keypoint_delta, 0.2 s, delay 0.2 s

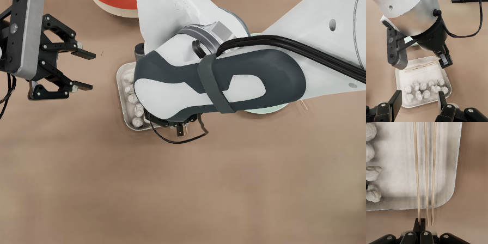R 34 819 139, 10 90 -42, 98 -1 21, 3. L -134 681 217, 71 70 -3, -5 1 -100, 53. Camera 858, 5 98 19, 100 -5 0

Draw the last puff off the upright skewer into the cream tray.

R500500500489500498511500502 L500500500500500504500500495
